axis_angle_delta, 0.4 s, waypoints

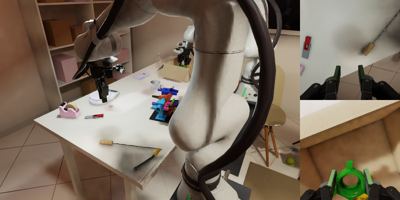R 555 -555 94, 9 23 -97, 94 -35 1, 51. L 532 387 214, 0 0 -100, -89 45 0, 33. Camera -104 936 642, 49 -73 -48, -83 -55 -1

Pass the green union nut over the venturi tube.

right position: -0.4 0.4 6.3; rotation: 0.47 0.52 -0.71 1.7; gripper: 1.0
left position: 0.0 0.0 0.0; rotation: 0.66 0.65 0.38 0.3; gripper: 3.4
